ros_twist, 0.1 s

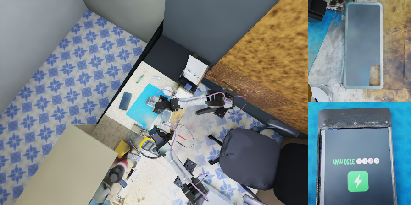R 469 -22 15, 56 8 -82, 14 -99 0, 92. L 321 114 100, 16 -54 -83, -95 -30 1, 93. Camera 389 137 1120, 9 -14 -99, -84 -54 0

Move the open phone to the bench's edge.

right_twist: {linear: {x: 0.003, y: 0.010, z: -0.001}, angular: {x: -0.02, y: -0.01, z: 0.06}}
right_gripper: {position: 0.055}
left_twist: {linear: {x: 0.000, y: 0.000, z: 0.000}, angular: {x: 0.00, y: 0.00, z: 0.00}}
left_gripper: {position: 0.093}
